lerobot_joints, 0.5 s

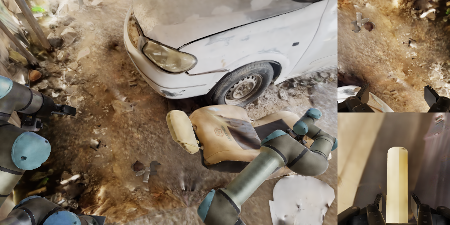R joints 42 -10 32 -109 -96 14, 662 -895 15, -10 -2 -99, 87 49 -10, 50. L joints 73 -127 113 -103 -82 -14, 372 395 605, 47 2 -88, 0 100 2, 88. Camera -51 -57 1171, 63 4 -78, 7 -100 0
{"right_j1.pos": 42.4, "right_j2.pos": -9.7, "right_j3.pos": 32.0, "right_j4.pos": -109.3, "right_j5.pos": -95.6, "right_j6.pos": 13.9, "right_grip.pos": 57, "left_j1.pos": 72.7, "left_j2.pos": -126.6, "left_j3.pos": 113.0, "left_j4.pos": -103.3, "left_j5.pos": -81.5, "left_j6.pos": -14.0, "left_grip.pos": 100}

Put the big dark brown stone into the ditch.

{"right_j1.pos": 42.7, "right_j2.pos": -20.9, "right_j3.pos": 44.2, "right_j4.pos": -111.0, "right_j5.pos": -95.2, "right_j6.pos": 11.6, "right_grip.pos": 73, "left_j1.pos": 72.7, "left_j2.pos": -126.6, "left_j3.pos": 113.0, "left_j4.pos": -103.3, "left_j5.pos": -81.5, "left_j6.pos": -14.0, "left_grip.pos": 100}
